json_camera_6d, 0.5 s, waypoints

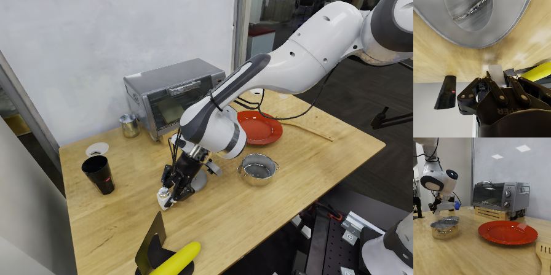R -129 195 650, -55 83 12, 62 49 -61, 36. Camera 615, 0 -76 -65
{"arm": {"position": [-0.129, 0.195, 0.650], "rotation": [0.567, 0.264, 0.781, 0.615, 0.494, -0.614], "gripper": 0.036}}

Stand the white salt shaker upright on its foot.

{"arm": {"position": [-0.135, 0.198, 0.660], "rotation": [0.553, 0.273, 0.787, 0.608, 0.514, -0.605], "gripper": 0.000}}
